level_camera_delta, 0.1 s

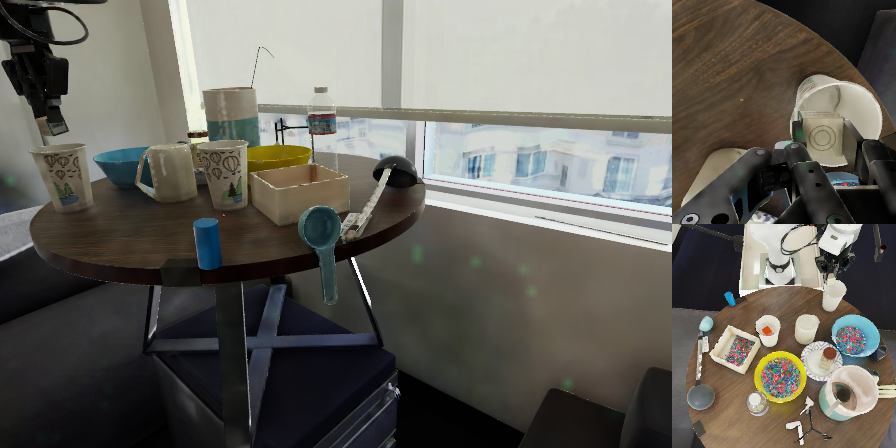R -489 60 696, -1 100 -2, -90 0 43, 31. Camera 234, -1 36 93, 100 3 0

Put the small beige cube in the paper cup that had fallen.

R489506514502500500469
